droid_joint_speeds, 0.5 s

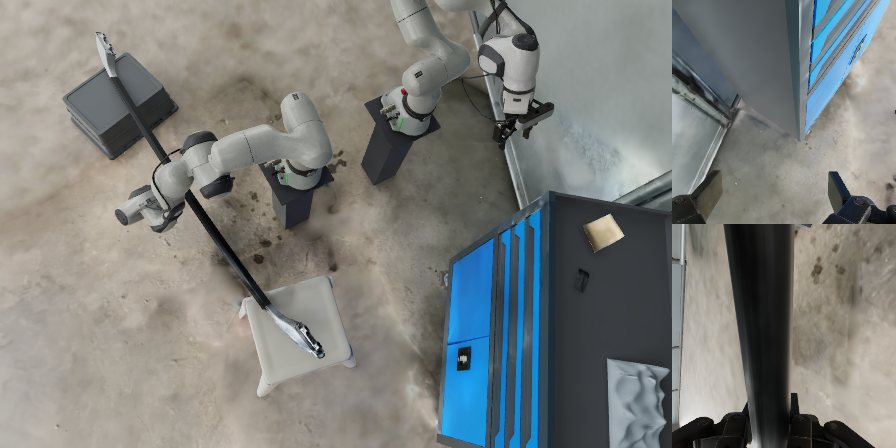R joints -97 88 -15 -66 -15 111 -113, -273 -655 305, -31 71 -63, 19 -61 -77, 28. L joints 4 -64 5 -162 3 126 8, 353 301 949, 48 2 -88, -3 -100 -4, 88. Camera 622 -669 2312, -21 23 -95, 49 86 10

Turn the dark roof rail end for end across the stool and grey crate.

[-0.01, 0.00, 0.01, 0.00, -0.01, 0.00, 0.00, 1.00, 0.00, 0.00, 0.00, 0.00, 0.00, 0.00, 0.00, 0.00]
